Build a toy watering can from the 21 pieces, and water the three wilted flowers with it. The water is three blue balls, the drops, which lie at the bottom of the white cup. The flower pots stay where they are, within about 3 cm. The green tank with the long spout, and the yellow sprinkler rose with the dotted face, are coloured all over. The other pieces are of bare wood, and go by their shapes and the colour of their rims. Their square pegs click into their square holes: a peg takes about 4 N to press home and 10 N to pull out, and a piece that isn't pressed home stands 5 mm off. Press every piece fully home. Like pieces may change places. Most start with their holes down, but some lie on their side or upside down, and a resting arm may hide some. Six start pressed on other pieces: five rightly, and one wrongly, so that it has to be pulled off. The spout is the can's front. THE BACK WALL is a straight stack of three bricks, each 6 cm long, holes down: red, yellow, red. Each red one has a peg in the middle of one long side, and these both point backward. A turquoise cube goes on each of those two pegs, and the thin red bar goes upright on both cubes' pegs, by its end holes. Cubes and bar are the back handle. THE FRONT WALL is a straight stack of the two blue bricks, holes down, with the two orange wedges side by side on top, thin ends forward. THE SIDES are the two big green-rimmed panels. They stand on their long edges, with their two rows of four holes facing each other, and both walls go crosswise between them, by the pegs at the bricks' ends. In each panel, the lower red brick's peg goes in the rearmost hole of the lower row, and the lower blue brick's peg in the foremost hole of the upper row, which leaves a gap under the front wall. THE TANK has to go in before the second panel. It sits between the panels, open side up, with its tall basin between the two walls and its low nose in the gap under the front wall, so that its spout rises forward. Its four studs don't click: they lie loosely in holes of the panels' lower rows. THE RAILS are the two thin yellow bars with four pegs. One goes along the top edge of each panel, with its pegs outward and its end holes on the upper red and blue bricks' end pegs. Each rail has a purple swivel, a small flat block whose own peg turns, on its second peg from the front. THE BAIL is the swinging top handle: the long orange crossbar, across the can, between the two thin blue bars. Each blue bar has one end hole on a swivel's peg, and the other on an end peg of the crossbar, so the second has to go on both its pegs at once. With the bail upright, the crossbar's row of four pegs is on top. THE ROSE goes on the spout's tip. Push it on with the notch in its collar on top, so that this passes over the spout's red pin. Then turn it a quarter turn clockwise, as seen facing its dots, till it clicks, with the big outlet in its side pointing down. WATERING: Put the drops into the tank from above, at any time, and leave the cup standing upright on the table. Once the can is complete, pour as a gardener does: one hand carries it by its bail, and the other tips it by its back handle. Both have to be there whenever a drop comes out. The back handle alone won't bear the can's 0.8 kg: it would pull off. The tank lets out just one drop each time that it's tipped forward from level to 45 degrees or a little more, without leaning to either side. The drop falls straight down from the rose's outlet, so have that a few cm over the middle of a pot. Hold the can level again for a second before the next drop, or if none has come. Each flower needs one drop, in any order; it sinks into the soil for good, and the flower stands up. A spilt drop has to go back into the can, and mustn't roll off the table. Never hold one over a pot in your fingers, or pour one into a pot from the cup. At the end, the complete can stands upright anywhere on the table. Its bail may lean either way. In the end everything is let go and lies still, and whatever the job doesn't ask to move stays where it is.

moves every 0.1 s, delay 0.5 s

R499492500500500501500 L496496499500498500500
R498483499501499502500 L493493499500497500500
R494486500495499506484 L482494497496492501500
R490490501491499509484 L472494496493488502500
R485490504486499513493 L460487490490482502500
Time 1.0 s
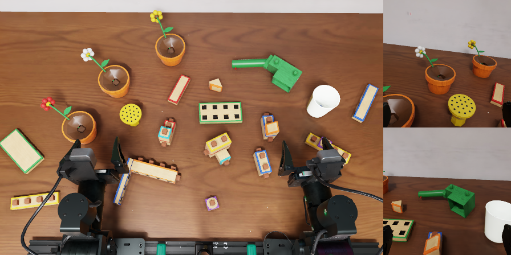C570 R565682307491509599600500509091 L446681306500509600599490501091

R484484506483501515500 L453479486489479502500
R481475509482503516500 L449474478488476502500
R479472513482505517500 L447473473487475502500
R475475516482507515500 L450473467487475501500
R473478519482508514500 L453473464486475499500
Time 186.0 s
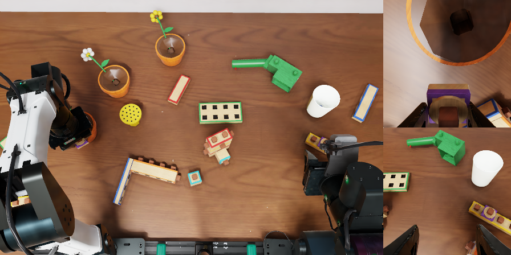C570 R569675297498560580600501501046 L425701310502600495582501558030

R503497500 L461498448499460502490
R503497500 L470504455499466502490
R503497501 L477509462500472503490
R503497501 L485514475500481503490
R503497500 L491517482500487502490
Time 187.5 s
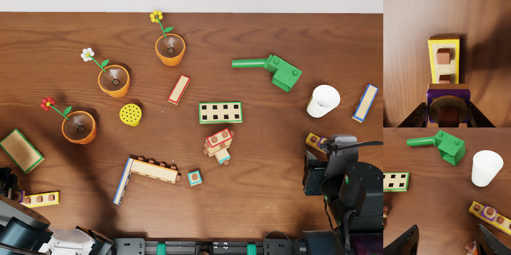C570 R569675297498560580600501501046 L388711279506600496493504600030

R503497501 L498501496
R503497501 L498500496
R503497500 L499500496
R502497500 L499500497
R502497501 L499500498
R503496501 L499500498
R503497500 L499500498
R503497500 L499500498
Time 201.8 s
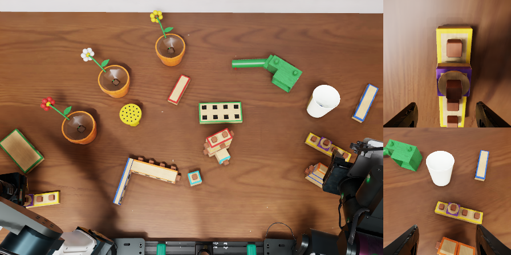C570 R587674294526558577595500469046 L391712277501600499489501599047

R522500479500516501500 L511481538492547506540
R514500486500511501500 L517490542489554506522
R508500491500507500500 L520495543487558506505
R505500495500504501500 L524498543485560507500
R504500495500503501500 L527499543485561508500
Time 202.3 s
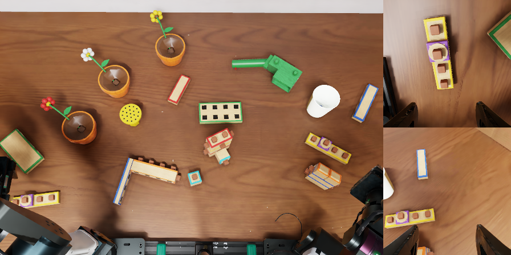C570 R607674282555558560574500433046 L393693283499600498507502600057

R503500496 L531499541484561509500
R502500498 L534498540484560510500
L539498538484560511500
L542498537484560512500
L547498534484560513500
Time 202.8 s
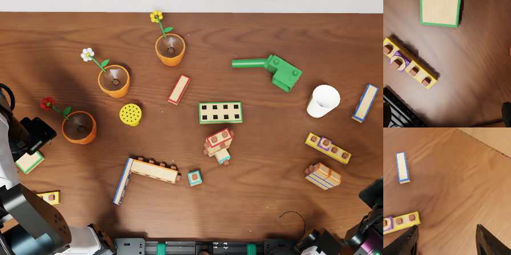C570 R611674277561558554566500425046 L406690301488599492571514569089

L550497532484559514500
L555497527485559515500
L557497525485558516500
L561497520486558517500
L563497517486557518500
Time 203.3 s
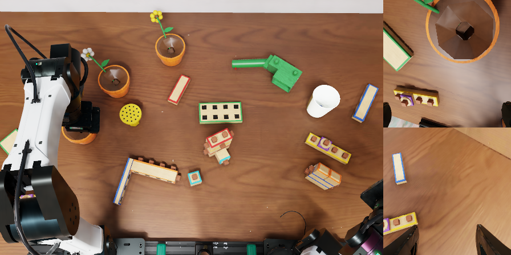C570 R612674277562558552565500424047 L430691317469595494594530486090

L565497510487555520500
L567497506488554521500
L567497500490553522500
L567497496491552522500
L566496490492550523500
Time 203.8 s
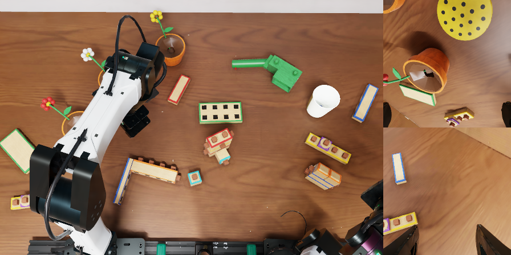C570 R612675277562559553565500424047 L457691323455589511550535420090

L567496487494549524500
L566497480495547525500
L564498476496546525500
L558503474498542524500
L553507474500539523500
